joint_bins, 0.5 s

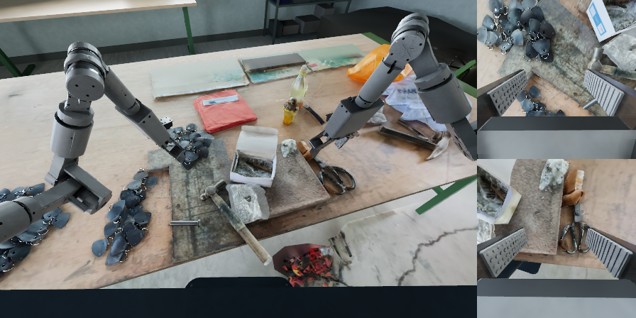R joints -45 64 78 -114 61 122 37, 482 -266 154, 16 7 -98, 38 -93 0, 81. L joints 30 95 -72 -106 -42 130 -29, 478 197 154, 20 -17 -96, -64 -77 0, 81. Torso joints 51. Base. Head 0 50. Camera 61 0 621, 64 0 -77, -1 -100 0

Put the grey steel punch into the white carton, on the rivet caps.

128 128 128 128 128 128 128 255 131 129 131 123 124 129 134 240 128 128 128 128 128 128
